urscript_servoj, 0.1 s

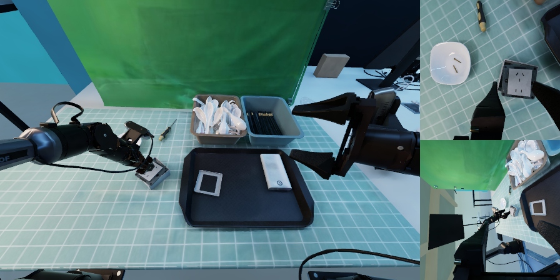R joints -6 49 -43 72 62 3, 221 -136 322, 54 78 -31, -13 -28 -95, 99. L joints -5 85 -45 -9 32 31, 317 255 86, 37 -10 -92, -46 -88 -9, 70. Camera 16 32 521, 68 -1 -73, 1 -100 2
servoj([-0.1111, 0.8592, -0.7462, 1.2608, 1.0861, 0.0538]) # right
rq_move(1) # right
servoj([-0.0852, 1.4805, -0.7882, -0.1639, 0.5575, 0.5388]) # left
rq_move(77) # left

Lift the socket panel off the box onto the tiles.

rq_move(0) # right
servoj([-0.0766, 1.4750, -0.8163, -0.2524, 0.6346, 0.6358]) # left
rq_move(70) # left
